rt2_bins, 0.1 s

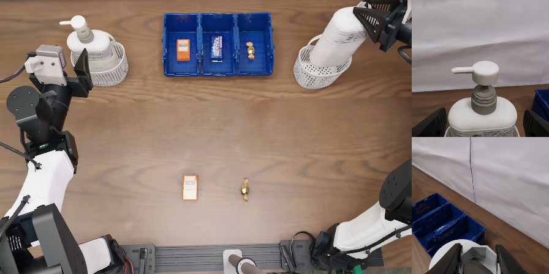R 483 -302 307, 69 67 -27, 69 -73 -4, 28. L 432 311 239, 99 -13 -9, -13 -99 2, 60. Camera 30 36 908, 29 -2 -96, -3 -100 1

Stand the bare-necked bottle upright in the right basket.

0 128 128 116 128 128 128 255 128 128 128 128 128 128 91
